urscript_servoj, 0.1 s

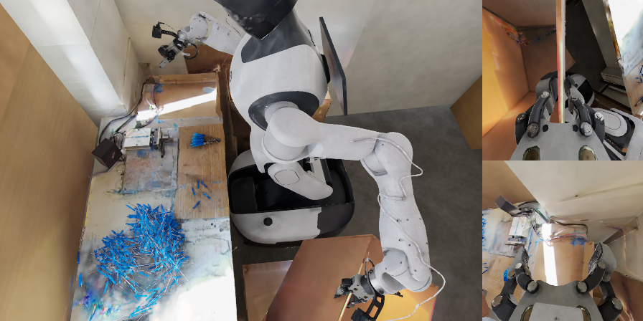R joints -91 -67 124 -110 -37 -17 65, 437 -421 589, 81 23 -53, 9 -95 -29, 120. L joints 160 -85 -158 -83 -3 -40 -56, -156 620 533, 53 16 -83, 74 -56 37, 8. Camera 160 665 1556, -4 -48 -88, -100 9 0
servoj([-1.5879, -1.1674, 2.1697, -1.9260, -0.6440, -0.2980, 1.1353]) # right
rq_move(0) # right
servoj([2.7937, -1.4771, -2.7635, -1.4461, -0.0575, -0.6988, -0.9730]) # left
rq_move(239) # left

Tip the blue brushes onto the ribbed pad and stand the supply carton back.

servoj([2.7957, -1.4762, -2.7648, -1.4479, -0.0544, -0.6957, -0.9728]) # left
rq_move(255) # left
